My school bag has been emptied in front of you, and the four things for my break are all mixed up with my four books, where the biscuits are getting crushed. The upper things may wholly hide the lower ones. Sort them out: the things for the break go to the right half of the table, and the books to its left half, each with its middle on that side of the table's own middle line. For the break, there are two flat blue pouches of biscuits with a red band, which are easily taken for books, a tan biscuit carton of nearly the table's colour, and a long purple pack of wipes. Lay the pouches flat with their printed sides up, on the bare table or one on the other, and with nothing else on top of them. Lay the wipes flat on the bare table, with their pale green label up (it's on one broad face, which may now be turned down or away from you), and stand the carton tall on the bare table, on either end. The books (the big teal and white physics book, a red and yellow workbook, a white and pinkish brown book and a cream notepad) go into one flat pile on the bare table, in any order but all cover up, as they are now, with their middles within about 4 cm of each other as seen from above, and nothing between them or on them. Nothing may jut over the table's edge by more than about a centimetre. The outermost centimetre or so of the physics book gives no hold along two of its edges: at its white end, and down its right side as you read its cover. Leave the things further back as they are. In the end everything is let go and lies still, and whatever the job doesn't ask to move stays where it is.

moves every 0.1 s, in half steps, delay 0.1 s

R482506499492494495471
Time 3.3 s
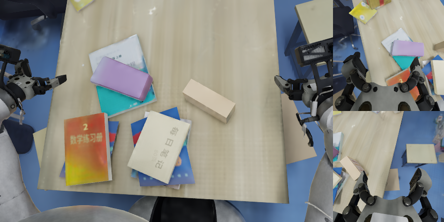C570 R546663317485558580598499519121e532657198 L377662332530559575593498464121e379654216

R462514499483488489471
R436516503474482482482
R422520504468478477500
R404520506464470473500e558474571
R396524507460468471500e592446591
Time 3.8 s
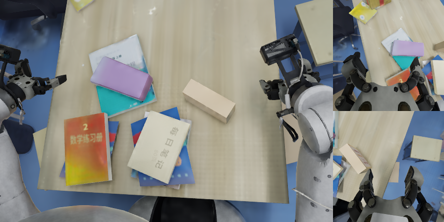C570 R532669316484576563594492534093e537653207 L377662332530559575593498464121e379654216

R398528504455466468500
R404530504455466466500
R416532503455466460500e569336677
R414532505452466458500e506324694
R408532508450464456500e442324697
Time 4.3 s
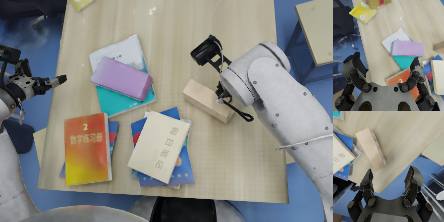C570 R504677315489596526578492562093e555631237 L377662332530559575593498464121e379654216

R407528514448464454500e379334689
R417526521456468455500e344368653
R428520528469472462500e328408604
R455524520486484479500
R479532512497492490500
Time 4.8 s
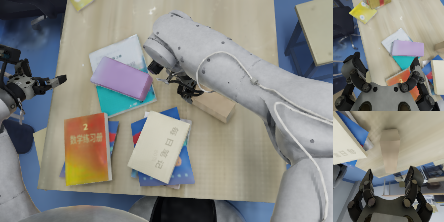C570 R484686315515598489559500581093e531604269 L377662332530559575593498464121e379654216

R496524502
R498512498e490494503
Re496490502
R504498504
hold
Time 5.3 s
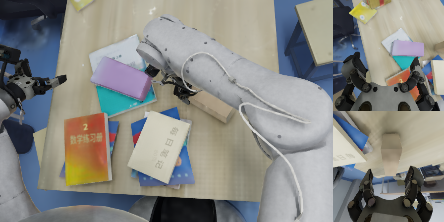C570 R482690316518598488557500582093e524604271 L377662332530559575593498464121e379654216

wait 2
R500524502
R500548502
R502564496
R500566494e472518498
R500556496e472512500
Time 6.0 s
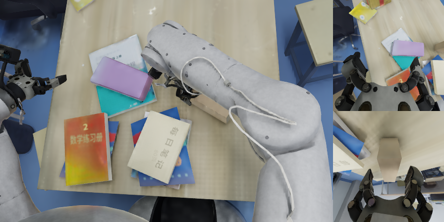C570 R482699317517598489557500582093e521607271 L377662332530559575593498464121e379654216

R502546500
R500526498500500500460
R500512494498500500460
R500502498498500500460
R500502498500502500460
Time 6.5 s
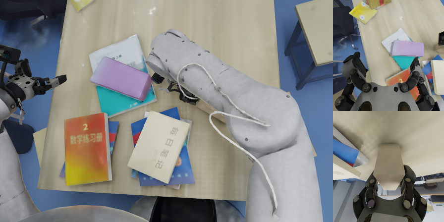C570 R482706317518598488557500582060e517609270 L377662332530559575593498464121e379654216

R498502496500500500460
R500502496500500500460
R500502498500500500460
R500490498
R500478500
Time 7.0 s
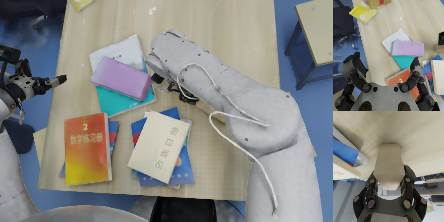C570 R482706316518598488557500582060e517609271 L377662332530559575593498464121e379654216

R511460507
R519448516e521454510
R517464515e513464507
R511484513
R502496504
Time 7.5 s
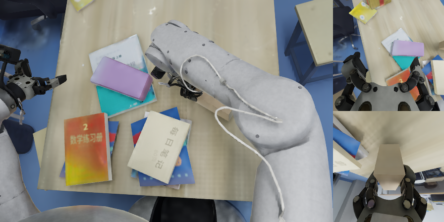C570 R484699317517598488557500582060e521603272 L377662332530559575593498464121e379654216

hold
hold
R513480511511504509490
R526462518521508516490
R548442528530512524490 L512506501498510504500
R553434532534514527490 L522510500497520508500
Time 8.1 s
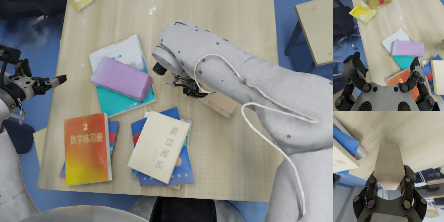C570 R487694320509600498560496580060e531600270 L378662332530560574593498463121e378654216

R557444531537516529490 L534516501495532512500e439486513
R557458531537516529490 L544522502495542516500e419478521
R561476529537516531490 L552530502494552521500
R561486531539516531490 L556530503492556521500
R562494527539518531490 L557528505492556523500e425456564
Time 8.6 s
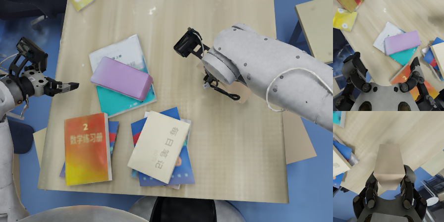C570 R498683329484593532571488569060e558595256 L389668332546568557573507432121e364649223

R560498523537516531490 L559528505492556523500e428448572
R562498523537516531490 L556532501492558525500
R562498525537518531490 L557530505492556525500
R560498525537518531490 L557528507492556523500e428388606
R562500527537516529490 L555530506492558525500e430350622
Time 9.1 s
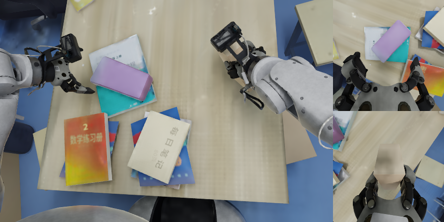C570 R511680338466567566583489555055e572601239 L405675333554580526528511405121e352636242

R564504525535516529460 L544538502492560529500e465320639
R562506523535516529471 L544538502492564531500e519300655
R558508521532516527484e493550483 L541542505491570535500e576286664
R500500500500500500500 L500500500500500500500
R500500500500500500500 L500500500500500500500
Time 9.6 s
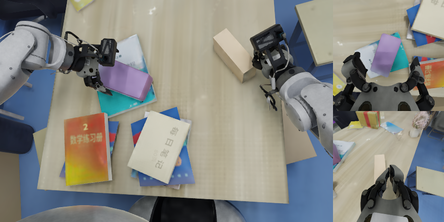C570 R524679344463537585591495542000e573609232 L422680332552585503492508401121e347610266

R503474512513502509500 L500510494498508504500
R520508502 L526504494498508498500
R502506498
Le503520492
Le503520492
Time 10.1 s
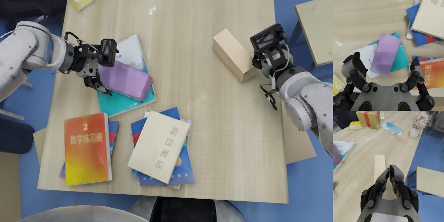C570 R524677345462534586591495542000e573610231 L421681331551586502490508401121e347608267

hold
hold
hold
hold
hold
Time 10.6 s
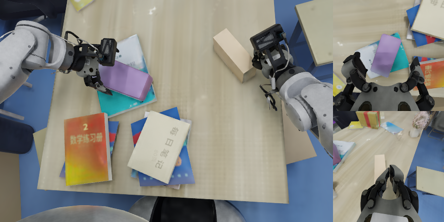C570 R524678345462534586591496542000e573610231 L422680331552585502490508401121e347610266

hold
hold
hold
hold
R501508484504496504540
R501514466509492507540
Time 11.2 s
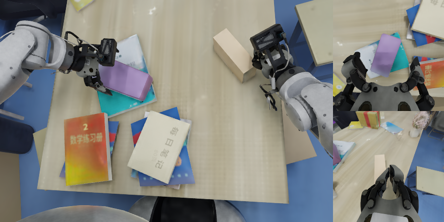C570 R524677345461533586591496542005e573610231 L422680331552586502490508401121e347610266

R505528441511490509540
R510534429513488511540
R508556427513488511540
R509574433511490511535
R499582460504492506519
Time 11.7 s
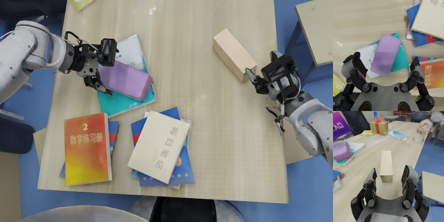C570 R525684331451517585586499550079e573615227 L422680331552586502490508401121e347610266

R493580485500496502507
R490556501e467548511
R490544501e474538504
R496522500
R498508498
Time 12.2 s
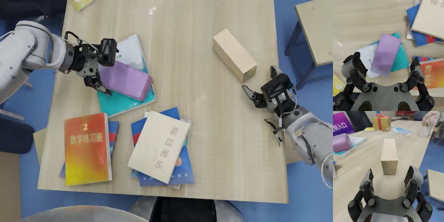C570 R524699328448515584585500552092e566625229 L422680331552586502490508401121e347610266

hold
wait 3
R488504519
R475510538
R466512551
R464510553
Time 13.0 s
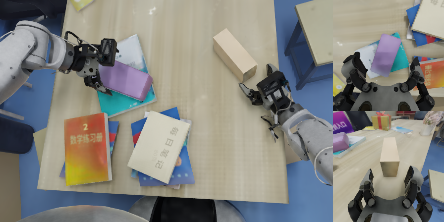C570 R521701332448515584585500553092e563628232 L422680331552586502490508401121e347610266

R472510546
R475508540
R486504523500500500460
R493498511500498500460
R500498504500500500460
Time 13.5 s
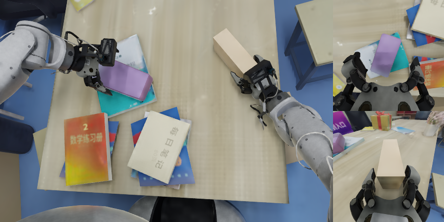C570 R515704341447515584585500553070e555632239 L422680331552586502490508401121e347610266

R502498504502500498460
R500498502500500500460
R500498502500500500460
R500486502
R500474502
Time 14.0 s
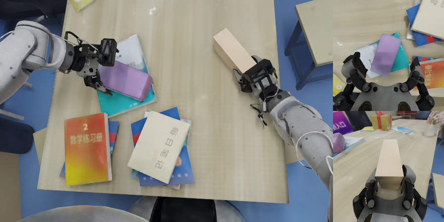C570 R515703341447515584585500553060e555632239 L422680331552586502490508401121e347610266

R504460502
R506452502
R506466503
R504484504
R502496502
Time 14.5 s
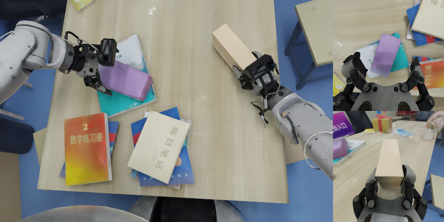C570 R515696341447515584584500554060e561627237 L422680331552586502490508401121e347610266

R502496502
R502496502
R502496502
R502496502
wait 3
R502488500491500493490
R504476498481498486490
R506456498474498482490
R510448497470498478490
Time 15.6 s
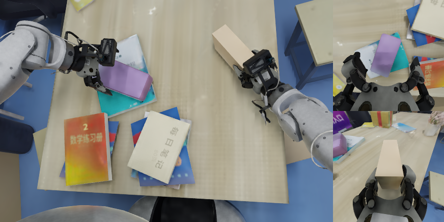C570 R516694341448528581584499554060e565621235 L422680331552586502490508401121e347610266

R508444497470496478490
R510444499470498476490
R510452499470498476490
R506458500470496476490
R506470500468496475490
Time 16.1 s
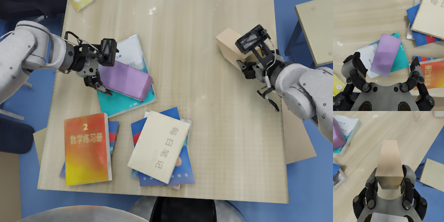C570 R518685339457561566583498556060e573607234 L422680331552586502490508401121e347610266

R504478502466496475490
R498480502466496475490e479486542
R500482502468496475490e472490548
R498484500466496477490
R500488500466496475490
